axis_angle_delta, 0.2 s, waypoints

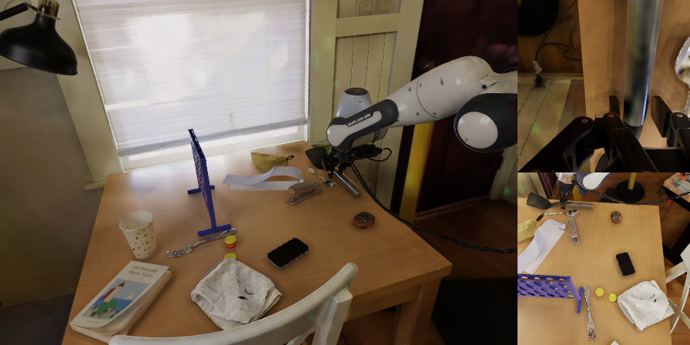R 666 -524 17, 19 -20 -96, 72 69 0, 36. Camera 418 521 595, 43 -77 -47, -89 -45 -7

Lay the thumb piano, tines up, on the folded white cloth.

position: 0.0 0.0 0.4; rotation: -0.96 -0.06 0.26 0.2; gripper: 3.6
